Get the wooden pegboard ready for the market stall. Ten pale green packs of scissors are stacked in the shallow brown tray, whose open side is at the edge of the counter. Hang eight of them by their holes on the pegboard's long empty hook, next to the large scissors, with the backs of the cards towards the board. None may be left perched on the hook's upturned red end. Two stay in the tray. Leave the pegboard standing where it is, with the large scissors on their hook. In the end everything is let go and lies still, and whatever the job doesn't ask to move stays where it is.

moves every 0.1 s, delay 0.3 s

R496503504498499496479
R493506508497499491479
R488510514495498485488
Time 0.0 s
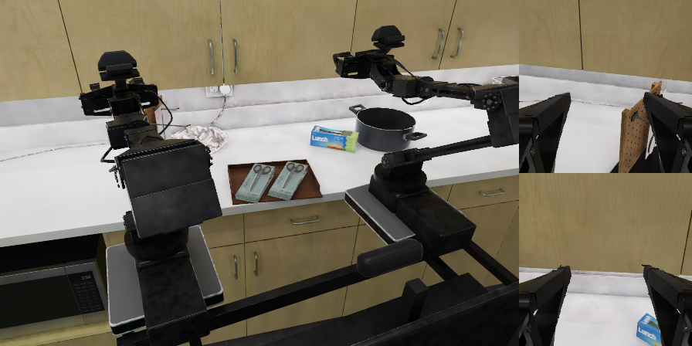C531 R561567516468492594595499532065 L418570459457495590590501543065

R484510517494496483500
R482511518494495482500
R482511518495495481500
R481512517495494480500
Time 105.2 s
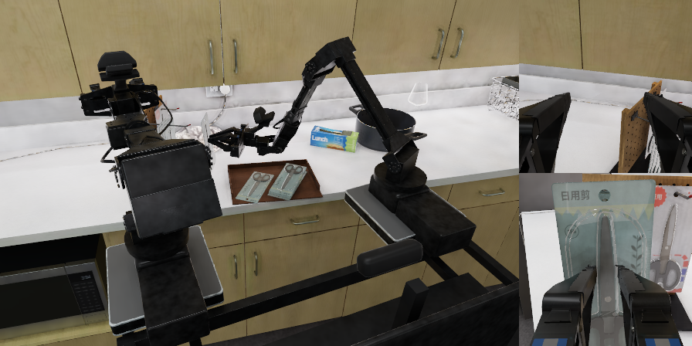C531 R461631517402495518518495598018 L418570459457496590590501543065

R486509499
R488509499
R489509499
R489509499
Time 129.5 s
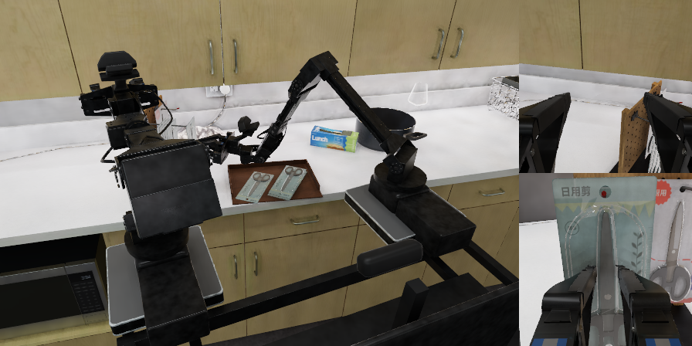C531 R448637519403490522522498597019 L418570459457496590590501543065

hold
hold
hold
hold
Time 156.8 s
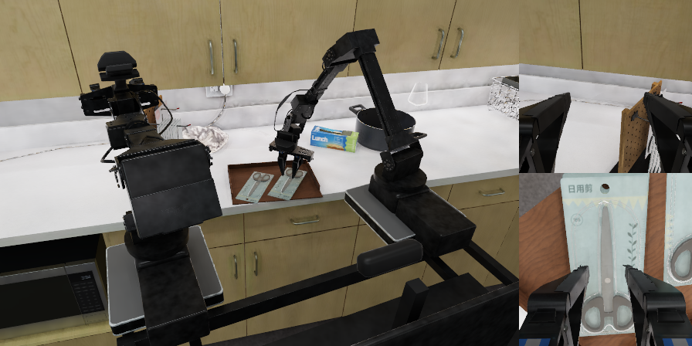C531 R526675528489599494409492541032 L417570459457496590590500543065

R503505497
R503505497
R502504497
R502502498
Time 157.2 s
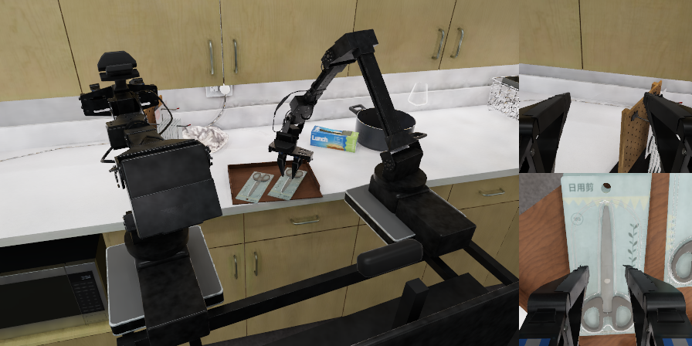C531 R526676528491599494409494540032 L417570459457496590590500543065

R501501498
R501501499
R501501498
R501501498
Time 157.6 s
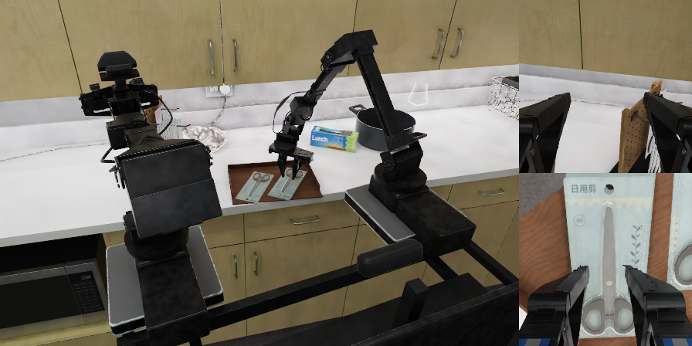C531 R526677528491599494408494540032 L417570459457496590590500543065

R501501498
hold
R501501498
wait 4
R498505501500501500500
R496510502
R495511503500502501500
R494508506
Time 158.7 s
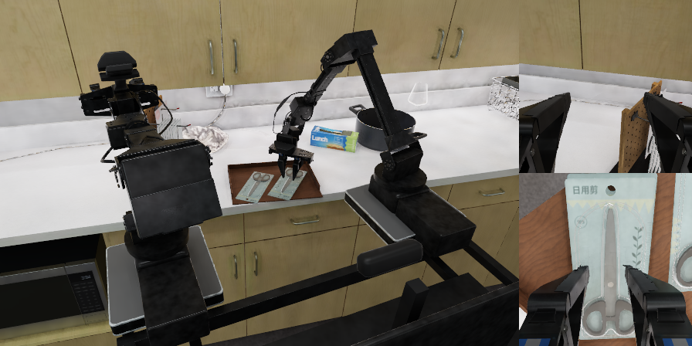C531 R526677528491599494408495540032 L417570459457496590590500543065

R494506507
R495505507
R496504506
R496503505
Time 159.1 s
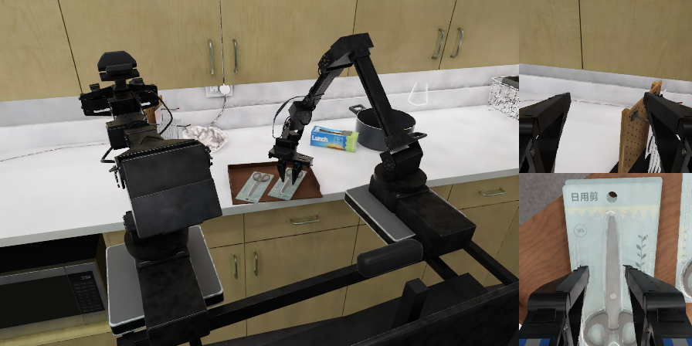C531 R526681527492599492409495541032 L417570459457496590590500543065

R497504504
R496504504
R497504504
R497503504
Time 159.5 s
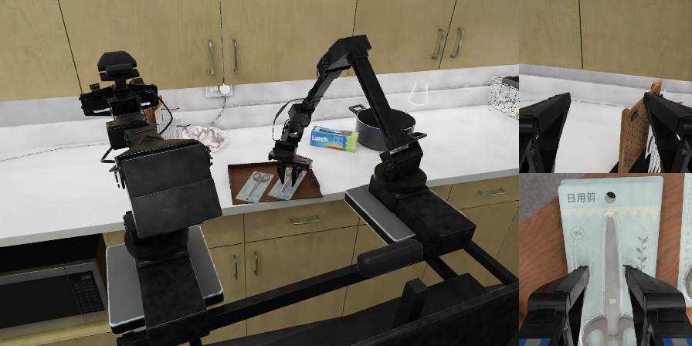C531 R526683527491599492409495542032 L417570459457496590590500543065

R498504503
R497503504
R498503503
R498503503
R498503503
R498503503
R498503503
R498503503
R498503503
R498503503
R498503503
R498503503501500500494
R498503503501500500494
R498503503501500500488
R499504503501500500488
R500504502500500500488
R502503501500500500489
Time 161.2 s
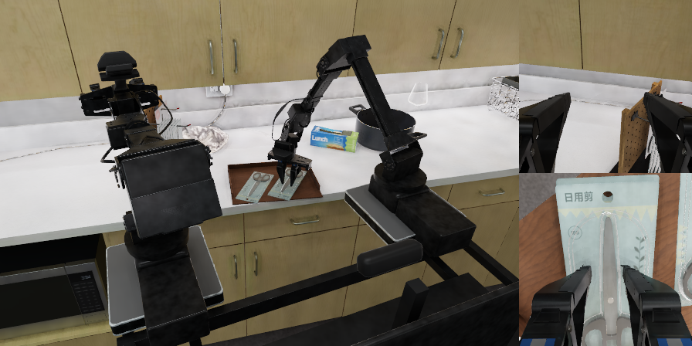C531 R525683528491599493409495542026 L417570459457496590590500543065

R501503501500500500490
R501504500500500500494
R501503501500500500494
R501500501500500500494
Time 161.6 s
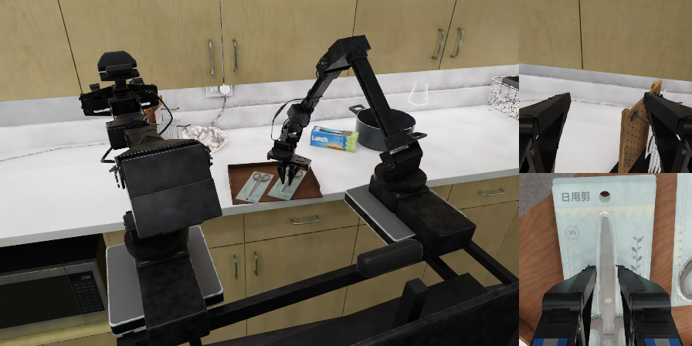C531 R525683528491599494409494542018 L417570459457496590590500543065

R501496501500500500504
R501490500
R501484501
R500485502
R498487505
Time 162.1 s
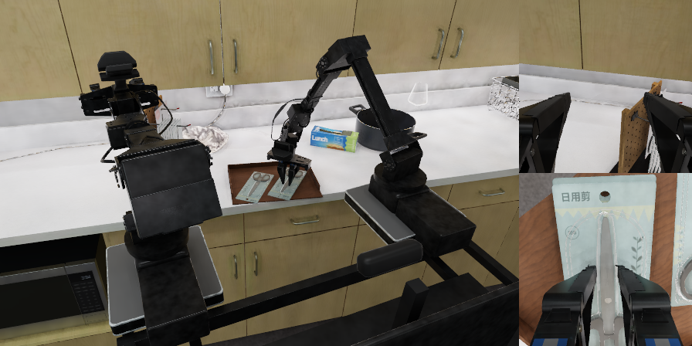C531 R525683528491599494409494542018 L417570459457496590590500543065

R498491505
R498491505
R498491505
R498491505
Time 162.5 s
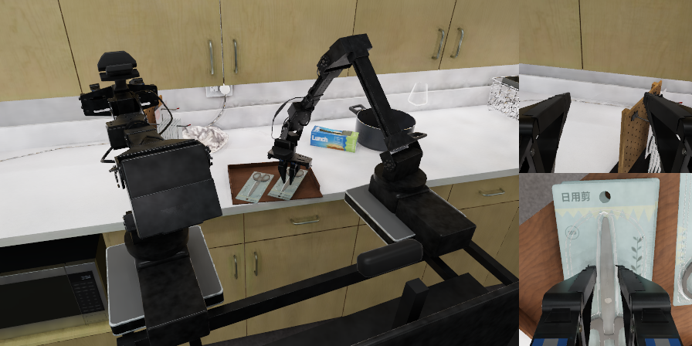C531 R525682527492599492409496542018 L417570459457496590590500543065

R499494504
R500496503
R500498502
hold
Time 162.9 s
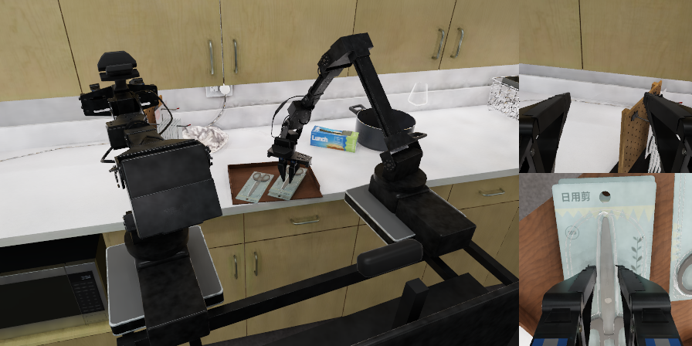C531 R525680528491599494409495542018 L417570459457496590590500543065

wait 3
R500492500498502502500
R498484500497503505500
R496477500496506509500
R494475499495508512500
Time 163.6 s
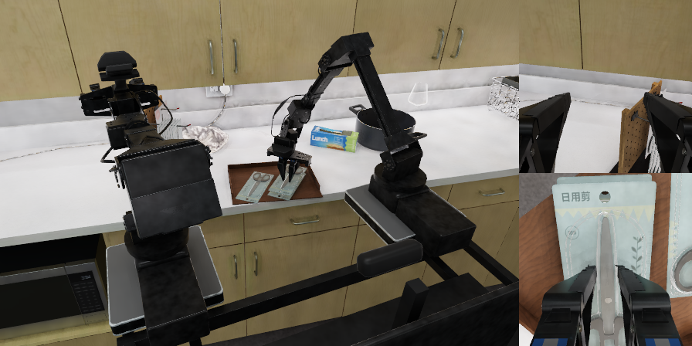C531 R525680528491599494409494541018 L417570459457496590590500543065

R492475498494509513500
R490476497493509513500
R487477496493509513500
R486478496493509514500
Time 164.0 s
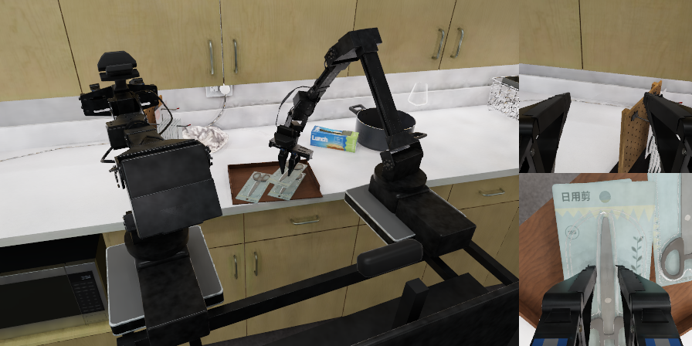C531 R523672528480597490413487549018 L417570459457496590590500543065

R484478496493509514500
R483478496493509514500
R481479495493509513500
R480479495493509513500
